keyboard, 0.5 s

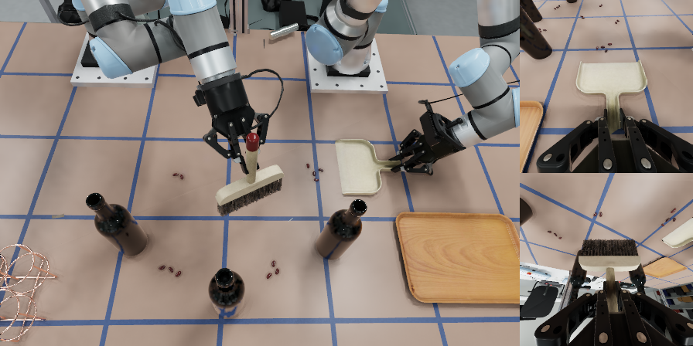R 3 565 337, 33 70 -63, 88 0 47, 20. L 407 781 478, -57 82 -1, -1 1 100, 27. Camera 801, 4 87 49, 100 -4 0

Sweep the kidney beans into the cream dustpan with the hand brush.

R> d12 f17 s22 i1 x20 L> x27
